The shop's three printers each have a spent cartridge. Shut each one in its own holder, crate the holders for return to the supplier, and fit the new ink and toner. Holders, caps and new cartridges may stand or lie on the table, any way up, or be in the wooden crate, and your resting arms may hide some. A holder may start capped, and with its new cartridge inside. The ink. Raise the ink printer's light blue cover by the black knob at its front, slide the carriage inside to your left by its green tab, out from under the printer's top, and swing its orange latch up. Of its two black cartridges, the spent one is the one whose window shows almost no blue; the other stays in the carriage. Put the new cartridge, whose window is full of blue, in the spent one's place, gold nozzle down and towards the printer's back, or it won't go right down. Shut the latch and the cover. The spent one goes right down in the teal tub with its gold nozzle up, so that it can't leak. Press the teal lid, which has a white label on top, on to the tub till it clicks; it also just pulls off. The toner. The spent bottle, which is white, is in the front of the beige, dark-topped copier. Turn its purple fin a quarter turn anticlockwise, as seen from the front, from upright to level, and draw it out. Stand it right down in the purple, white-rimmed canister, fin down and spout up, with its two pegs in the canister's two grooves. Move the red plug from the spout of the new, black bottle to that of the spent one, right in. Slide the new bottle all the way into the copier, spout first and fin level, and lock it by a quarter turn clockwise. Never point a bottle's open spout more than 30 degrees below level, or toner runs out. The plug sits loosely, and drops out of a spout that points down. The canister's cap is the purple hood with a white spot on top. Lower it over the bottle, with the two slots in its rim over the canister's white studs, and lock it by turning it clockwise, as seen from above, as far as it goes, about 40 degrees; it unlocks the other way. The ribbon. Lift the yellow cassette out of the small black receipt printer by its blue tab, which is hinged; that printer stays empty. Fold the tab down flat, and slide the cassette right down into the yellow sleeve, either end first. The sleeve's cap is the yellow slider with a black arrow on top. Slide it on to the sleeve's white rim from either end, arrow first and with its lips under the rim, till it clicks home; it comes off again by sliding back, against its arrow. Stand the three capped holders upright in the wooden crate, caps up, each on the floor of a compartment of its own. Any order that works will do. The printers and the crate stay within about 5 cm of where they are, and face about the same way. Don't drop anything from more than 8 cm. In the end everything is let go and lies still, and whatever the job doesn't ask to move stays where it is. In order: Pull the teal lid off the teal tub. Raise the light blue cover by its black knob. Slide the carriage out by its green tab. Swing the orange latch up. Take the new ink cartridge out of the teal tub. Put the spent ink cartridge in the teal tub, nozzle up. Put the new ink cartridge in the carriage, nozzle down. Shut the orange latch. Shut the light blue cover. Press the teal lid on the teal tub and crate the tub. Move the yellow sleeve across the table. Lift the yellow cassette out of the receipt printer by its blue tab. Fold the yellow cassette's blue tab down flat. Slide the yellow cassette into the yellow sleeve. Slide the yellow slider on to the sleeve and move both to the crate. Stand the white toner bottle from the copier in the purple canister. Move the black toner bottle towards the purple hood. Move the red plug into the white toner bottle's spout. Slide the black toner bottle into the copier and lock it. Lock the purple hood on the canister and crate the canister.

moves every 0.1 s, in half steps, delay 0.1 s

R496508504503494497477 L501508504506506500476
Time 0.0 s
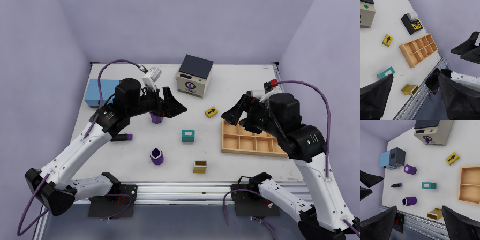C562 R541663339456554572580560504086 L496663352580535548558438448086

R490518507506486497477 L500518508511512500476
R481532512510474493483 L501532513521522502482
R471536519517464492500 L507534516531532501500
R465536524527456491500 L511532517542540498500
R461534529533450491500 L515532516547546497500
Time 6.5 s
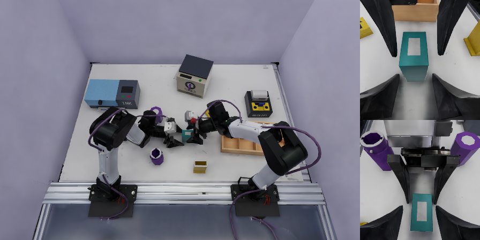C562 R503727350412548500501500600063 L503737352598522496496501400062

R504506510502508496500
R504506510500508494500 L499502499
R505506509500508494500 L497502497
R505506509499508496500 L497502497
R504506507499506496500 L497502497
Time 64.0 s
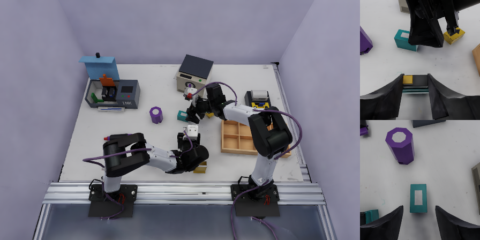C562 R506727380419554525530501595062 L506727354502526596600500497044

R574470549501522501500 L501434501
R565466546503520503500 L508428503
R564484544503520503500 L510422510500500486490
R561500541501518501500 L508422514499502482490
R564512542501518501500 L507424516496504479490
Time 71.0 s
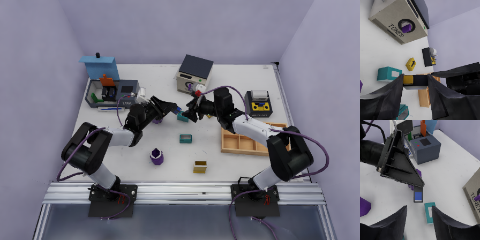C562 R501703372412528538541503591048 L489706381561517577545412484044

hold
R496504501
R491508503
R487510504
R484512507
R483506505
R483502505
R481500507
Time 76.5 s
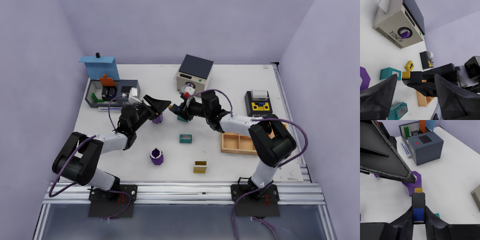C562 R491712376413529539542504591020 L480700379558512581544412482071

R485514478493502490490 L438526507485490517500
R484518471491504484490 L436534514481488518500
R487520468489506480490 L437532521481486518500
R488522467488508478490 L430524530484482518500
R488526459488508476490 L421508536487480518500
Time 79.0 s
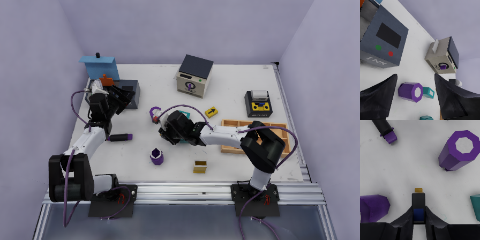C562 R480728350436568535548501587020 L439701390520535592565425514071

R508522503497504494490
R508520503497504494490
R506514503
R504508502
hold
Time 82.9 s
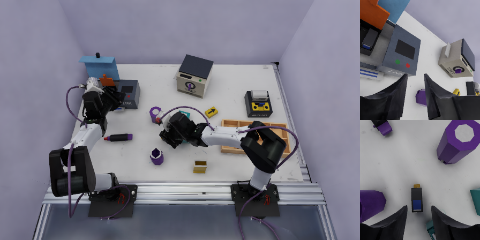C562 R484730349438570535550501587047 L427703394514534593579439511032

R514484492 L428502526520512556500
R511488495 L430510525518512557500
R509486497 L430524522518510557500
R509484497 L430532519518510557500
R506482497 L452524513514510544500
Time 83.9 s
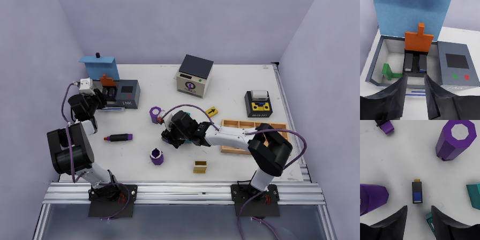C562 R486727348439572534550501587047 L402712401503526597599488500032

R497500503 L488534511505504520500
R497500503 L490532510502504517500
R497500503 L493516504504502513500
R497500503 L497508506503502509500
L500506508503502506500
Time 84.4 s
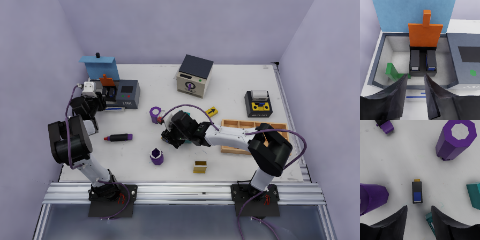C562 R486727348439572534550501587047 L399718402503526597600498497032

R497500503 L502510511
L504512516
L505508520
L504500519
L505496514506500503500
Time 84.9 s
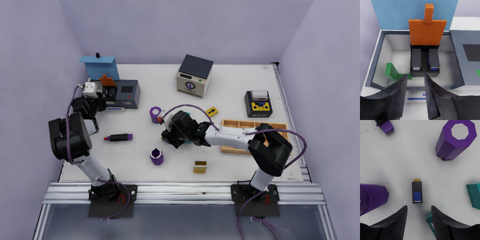C562 R486727348439572534550501587047 L398721404503526596600499497032

L507496510
L507494507
L508496506
L508496506
L507498504
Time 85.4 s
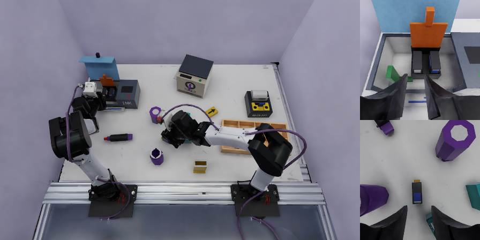C562 R486727348439571534550501587047 L398721405503524597600500497032

L507500504
hold
hold
hold
hold
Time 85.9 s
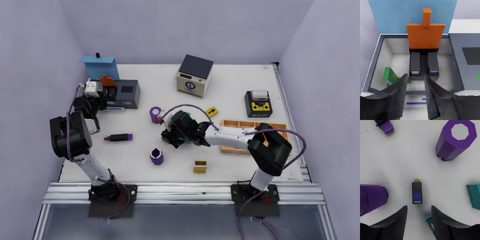C562 R486728348439572534550501587047 L399721405503524597600500497032

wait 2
L500502506
L501506510
L501508516497500500500
L501510516
L501508516
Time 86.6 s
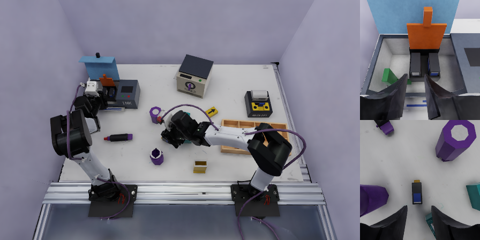C562 R486727348439571534550501587047 L399721407503524597600500497032

L501510513
L500514511
L501514513
L501512516497500500500
L502512514
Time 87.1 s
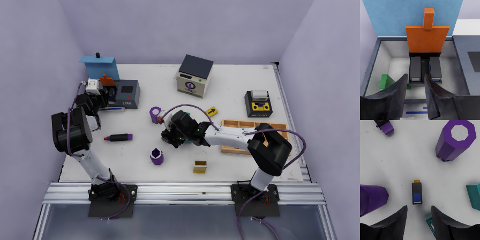C562 R486727348439571534550501587047 L399723410503525597600500497032

L501510516
L501510513497500500500
L500508508
L501504504
hold
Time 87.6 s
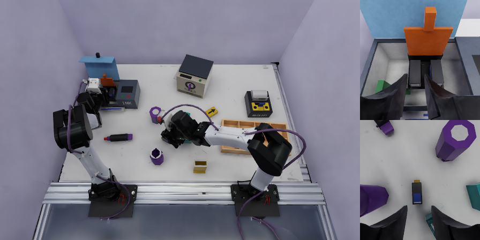C562 R486727348439571534550501587047 L399724413503525597600501497032

L501506499
L500506497
L500506497
L500506497
L500504497
L500506497
L500504497
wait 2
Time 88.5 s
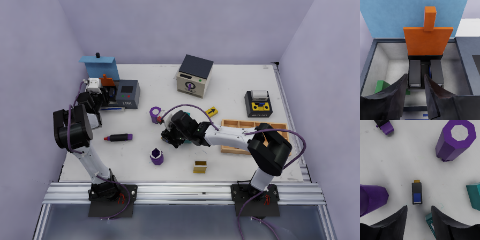C562 R486727348439571534550501587047 L399725413503526597600500497032

hold
hold
hold
hold
L499498501500500500468
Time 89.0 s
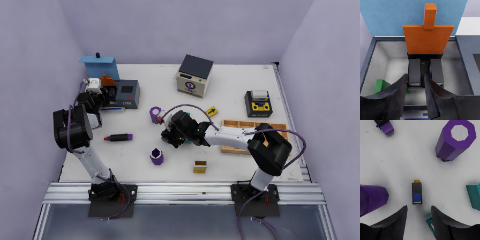C562 R486727348439571534550501587047 L399725412503527596600500497032

L499498501500500500468
L500498500500500500479
L500498500500500500481
L500498500500500500481
L500498500500500500481
R508480500506502497500 L500480500
R517460501513502496500 L500460500
R537426504521504491500 L500442500
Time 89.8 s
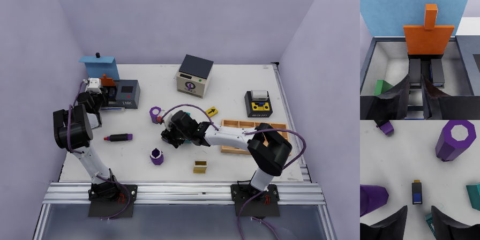C562 R486727348439571535550500587047 L399725413503527596600500497020

R556394507532506487500 L500424500
R570384511537508484500 L503420500503500503490
R578394507539508483500 L507424499500500506490
R575426498532508478500 L507440499498500507490
R588460494532510473500 L516444491491500511490
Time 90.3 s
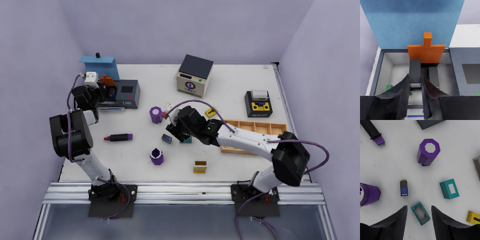C562 R494709352443565550554484582047 L400715413503529596600501497020

R601480493533512468500 L522442485485500517490
R589494493528510471500 L519450485487498515490
R586520510526512472500 L523442478484498521490
R577542529525512474500 L525444471478498523490
R568554532521512475500 L524456470477496522490
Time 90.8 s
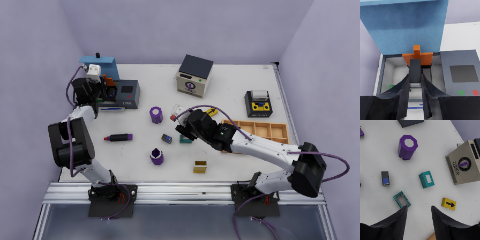C562 R506704353452560564556464575047 L404706411501536593600508496020

R550536527515508483500 L529444464472498526490
R525506518513506493500 L530440456467496532490
R511500509510502499500 L518458461472496526490
R511506500507502496500 L523454454469496529490
R514510498504502496500 L520456445467494532490
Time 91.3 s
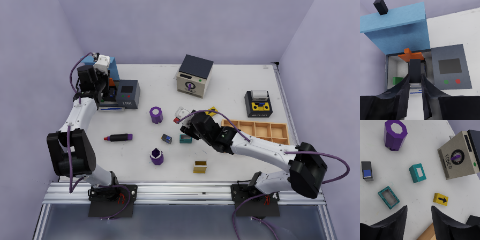C562 R512708357458558570555455570047 L411694406496550587597523491020

R516510496503502494500 L515468455470494526490
R513508496 L527458453468496525490
R507500496 L528458446464494523490
R503496497 L520468451468492519490
R500496497 L535490459467492503490
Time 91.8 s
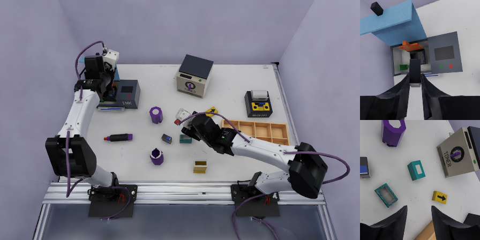C562 R514710357461559571555453569047 L418685401489562578593534487020

L542530460458488487490
L551554463453482473490
L563556468457480463490
L567554467460478458490
L570548467462478454490
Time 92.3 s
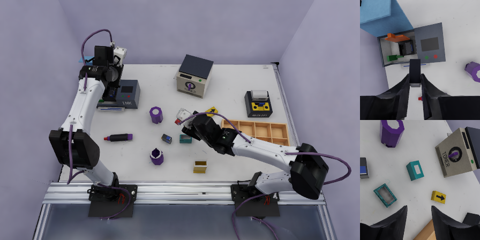C562 R514709357461558571555453569047 L426686397491576564596524485020

L576542473465478451490
L579544475465478451490
L581546473463480449490
L583542474463480449490
L583540477463480449490
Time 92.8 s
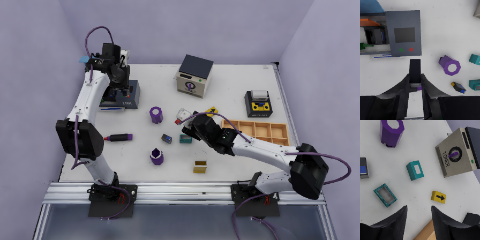C562 R514709357461558571555453569047 L438693394506587548600497493020

L583536477463478449490
L567532486466474449490
L550528494469472450490
L522520509475466450490
L501514521479462451490
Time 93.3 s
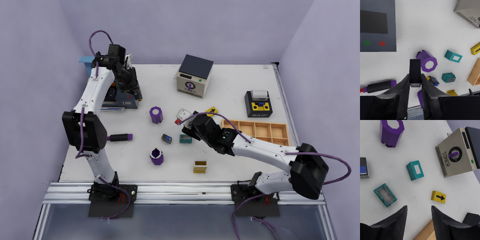C562 R514709357461558571555453569047 L449699392524591535596472508020

L492514524479460451490
L499514525482462451490
L541516508480472456490
L573522487476482460490
L593530467470490465490
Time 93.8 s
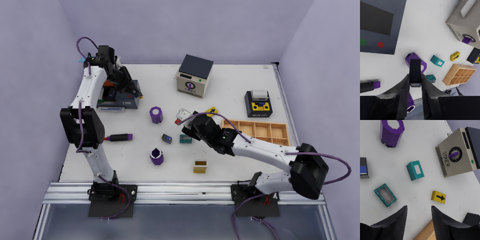C562 R514709357461558571555453569047 L447700396537587533583453531020

L603536455464494468490
L605534451464496471490
L601538449463496472490
L599542448461496473490
L598542446461496473490
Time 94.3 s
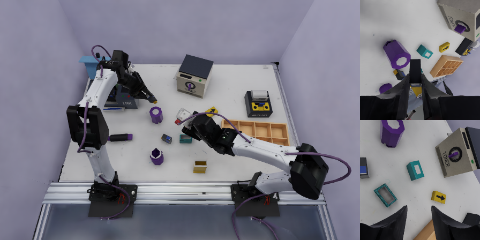C562 R514709357461558571555453569047 L464703390548585521575447539020

L598540446463494475490
L596538445463494475490
L598534446463494475490
L596532448461496473490
L596534448460496475490
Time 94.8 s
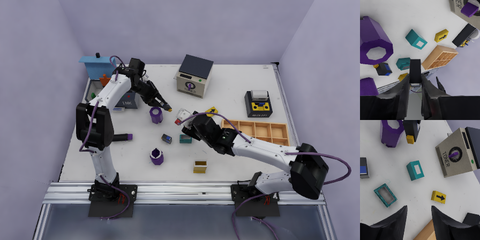C562 R514709357461558571555453569047 L480708381557582509570446548020

L596536448460496475490
L592534446461494476490
L585530447462496478490
L574524453464496479490
L562520461468496481490
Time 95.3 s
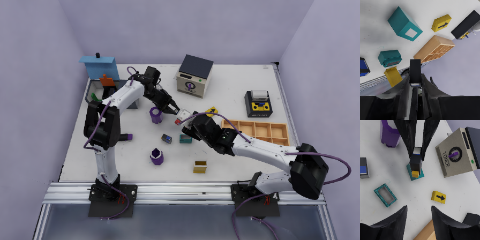C562 R514709357461558571555453569047 L497713374565576497564448556020

L546520465472496485490
L536520466474496486490
L532518467476498489490
L528518468476500489490
L525518468478500491490
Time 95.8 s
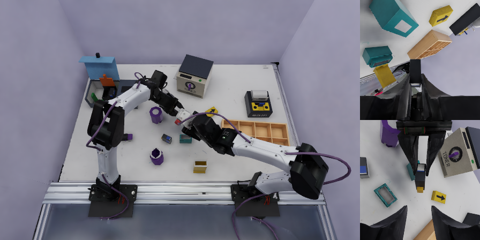C562 R514709357461558571555453569047 L504714371570571493560448561020

L524518467476500492490
L521518467476500492490
L522518465476502492490
L517520468479502492490
L511520471480502494490
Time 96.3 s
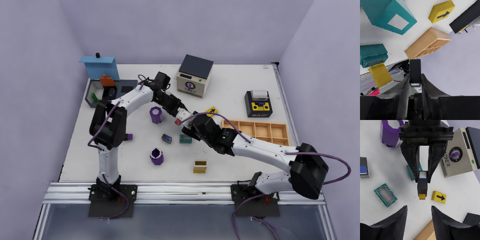C562 R514709357461558571555453569047 L508714369571569490558449563020

L508518473482502495490
L505516476483502497490
L505516476483502497490
L505514476483502497490
L503512477486502497490
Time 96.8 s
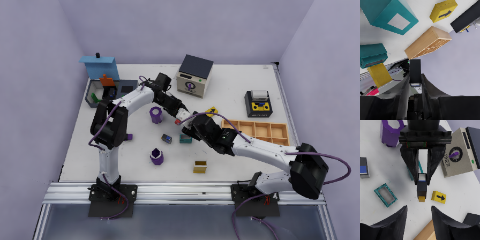C562 R514709357461558571555453569047 L508715368572568488558450565020

L502510482489500497490
L502502490493500498490
L500498497
L500494503
L500496503
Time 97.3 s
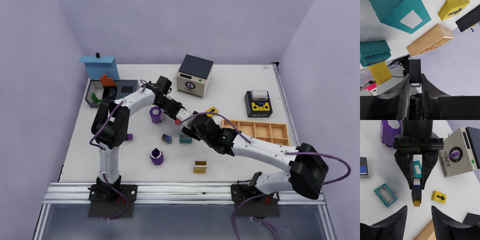C562 R514709357461558571555453569047 L509717365573566483558454567020

L500496503
L500496503
L500498503
L500496503
L500496503
L500498503
L500496503
L500496503
L500498503
L500498503
L500498503
L500498503
L500498503
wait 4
R500504506
R500508508
R500514511
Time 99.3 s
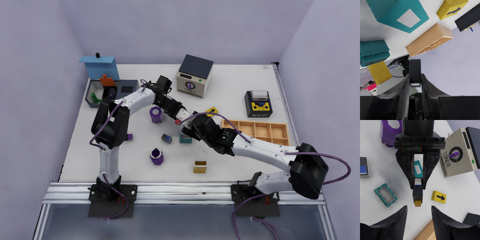C562 R514709357461559571555453569047 L509716366573566484557453567020

R500514514
R498512516
R499506517
R499504520503502503500
R499506520
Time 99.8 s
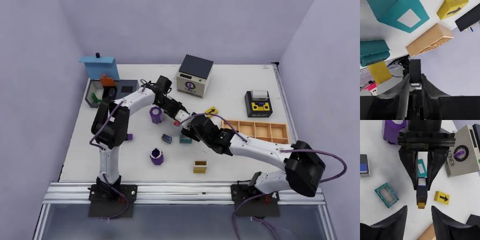C562 R513713357461560570553453570047 L509717366573566483558453567020

R501508521
R501510521
R501510521501502504500
R501504518
R501504518
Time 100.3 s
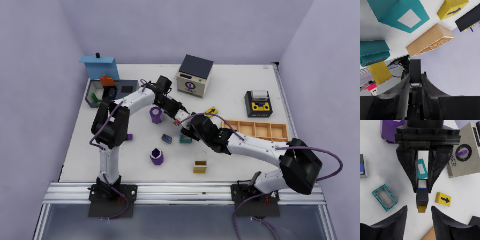C562 R513716359461561569554454571047 L509717366573566484558453567020

R499504520
R499510520
R501512521
R501512521501502501500
R501504518
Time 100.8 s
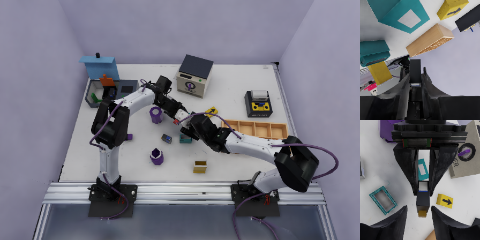C562 R513718361461561569554454571047 L509717366573567484558454567020

R501498516
R500492514
R500488514504502504500
R501490513
R501490513
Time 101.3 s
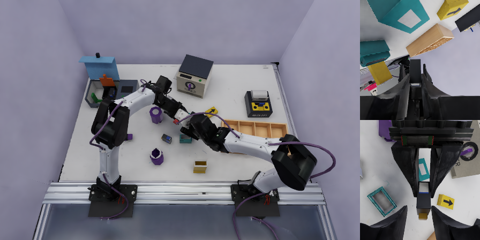C562 R513720361461561569554455571047 L509717366573567484558454567020

R500492508
R498494504
R499496501
hold
hold
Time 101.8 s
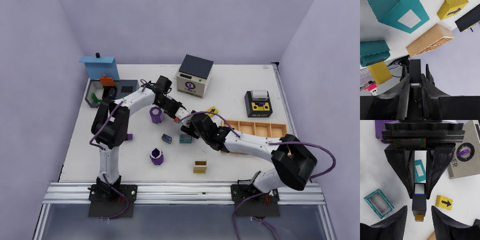C562 R513719363461560570555454570047 L509717366573567484558454567020

R499498501500500500460
R499498501500500500460
R499498501500500500464
R499498499500500500481
R499498499500500500481
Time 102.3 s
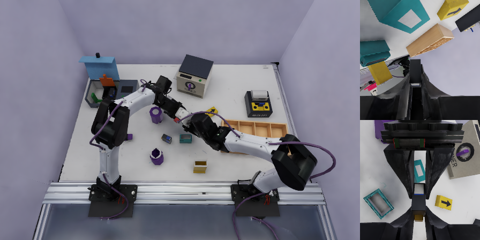C562 R513719363461560570555454570020 L509717366573567484558454567020

R499498499500500500481
L500500500501500499528
L500500500501500499528
L500500500501500499526
hold
hold
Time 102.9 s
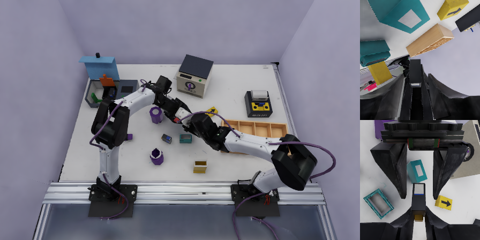C562 R513719363461560570555454570020 L509717366573567484558454567047

hold
hold
hold
hold
hold
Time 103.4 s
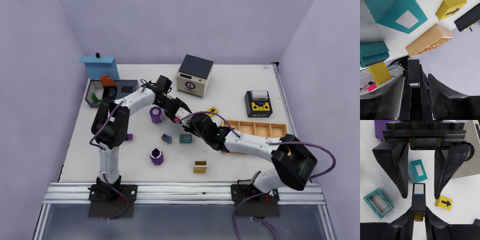C562 R513719363461560570555454570020 L509717366573566484557453567047

hold
L499500496
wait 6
L481490509
L461482520
L445470527500498500500
L435458533
R497498500496498496490 L440436532507500499500
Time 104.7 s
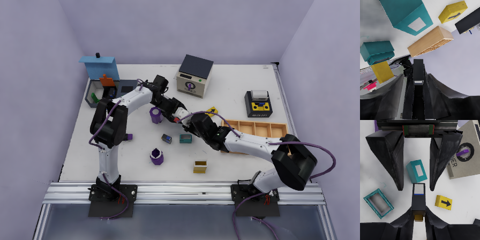C562 R513719363461560570555454570020 L504717368572567484557455569047

R494498497492496491490 L446416524510502499500
R493498496490494490490 L459420512510502499500
R496508490485492484490 L449426510514498503500
R499520484480490475490 L436438511517494506500
R499524479474490472490 L426446518520490509500
